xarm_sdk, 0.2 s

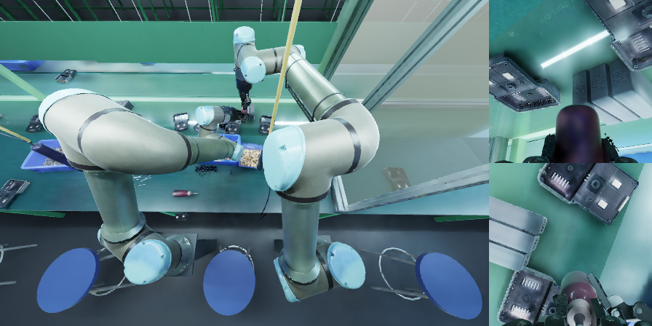R 697 14 191, 0 0 -100, -94 -34 0, 20. L 694 16 139, 63 -52 -58, 64 77 0, 37. Camera 75 4 756, 45 1 -89, 1 -100 0
right.set_servo_cartesian([697.4, 13.8, 191.5, 179.9, -0.2, -70.3])
right.set_gripper_position(193)
left.set_servo_cartesian([694.2, 15.8, 139.1, -179.8, 54.6, 140.7])
left.set_gripper_position(361)

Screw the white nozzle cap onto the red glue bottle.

right.set_servo_cartesian([697.4, 13.7, 187.5, 179.9, -0.2, -75.8])
right.set_gripper_position(0)
left.set_servo_cartesian([694.2, 15.4, 141.1, -179.9, 54.9, 140.6])
left.set_gripper_position(0)
